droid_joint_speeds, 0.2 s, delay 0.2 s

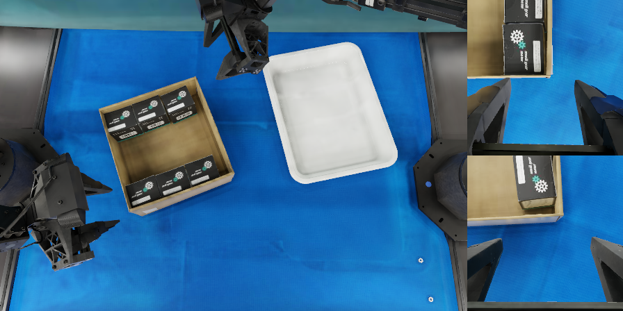R joints -33 24 -8 34 56 -67, 210 42 147, -19 55 -81, 94 34 1, 70. L joints -37 -26 53 39 51 -79, -69 206 140, 23 -52 -82, -93 -36 -3, 49. Camera -137 -4 687, 28 1 -96, 3 -100 -1

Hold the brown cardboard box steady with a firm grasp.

[0.01, 0.00, 0.01, 0.01, 0.00, -0.01, 0.00, 0.00, 0.00, 0.00, 0.00, 0.00, 0.00, 0.29]
